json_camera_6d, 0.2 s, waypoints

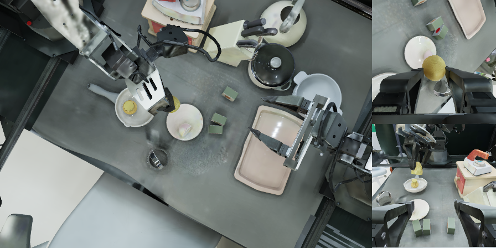R 155 -18 539, -85 -39 34, 44 -90 7, 60. L -40 -49 567, 48 35 81, 42 72 -56, 29. Camera 725, 0 -5 -100
{"right": {"position": [0.155, -0.018, 0.539], "rotation": [-0.282, -0.207, -0.937, 0.441, -0.895, 0.065], "gripper": 0.060}, "left": {"position": [-0.040, -0.049, 0.567], "rotation": [0.773, -0.602, -0.201, 0.416, 0.719, -0.557], "gripper": 0.029}}

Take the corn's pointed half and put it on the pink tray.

{"right": {"position": [0.127, -0.020, 0.533], "rotation": [-0.269, -0.159, -0.950, 0.402, -0.915, 0.039], "gripper": 0.060}, "left": {"position": [-0.005, -0.049, 0.549], "rotation": [0.679, -0.724, -0.121, 0.498, 0.575, -0.650], "gripper": 0.015}}
